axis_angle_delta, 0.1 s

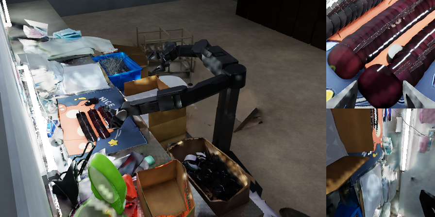R 374 -238 237, 93 2 -37, 37 -1 93, 99. L 716 80 53, 42 -38 -82, -54 -84 11, 57. Camera 914 1482 1116, -28 -78 -56, -94 34 0

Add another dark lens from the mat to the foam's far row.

right position: 0.0 0.1 0.2; gripper: 10.0
left position: -2.4 -0.5 4.3; rotation: -0.18 -0.31 -0.93 0.9; gripper: 5.5
